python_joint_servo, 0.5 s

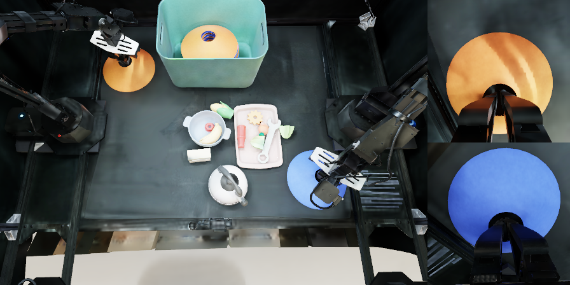R joints 49 -14 54 0 42 -1, -183 -322 35, -9 7 -99, 62 78 0, 0. L joints 55 -6 45 2 45 -19, 230 316 44, 11 -4 -99, -32 -95 0, 0. Camera -318 18 814, 31 -1 -95, -1 -100 1
right.servo_j([0.862, -0.248, 0.948, -0.006, 0.735, -0.016])
right.gripper.move(0.000)
left.servo_j([0.957, -0.109, 0.785, 0.040, 0.786, -0.327])
left.gripper.move(0.000)

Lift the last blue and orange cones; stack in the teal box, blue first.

right.servo_j([0.863, -0.256, 0.944, -0.005, 0.740, -0.021])
right.gripper.move(0.045)
left.servo_j([0.954, -0.118, 0.782, 0.041, 0.787, -0.332])
left.gripper.move(0.045)
